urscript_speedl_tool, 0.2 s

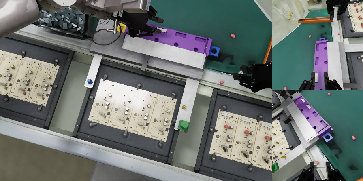R 252 772 215, -63 69 36, 70 30 65, 25. L 39 732 328, 80 59 -5, -20 19 -96, 19. Camera 854, -2 98 22, 100 2 0

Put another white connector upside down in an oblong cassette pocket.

speedl(in_tool([0.067, -0.034, 0.005, 0.47, 0.32, 0.45]), a=5) # right
rq_move(188) # right
speedl(in_tool([0.056, 0.021, 0.012, 0.19, 0.46, 0.06]), a=5) # left
rq_move(182) # left
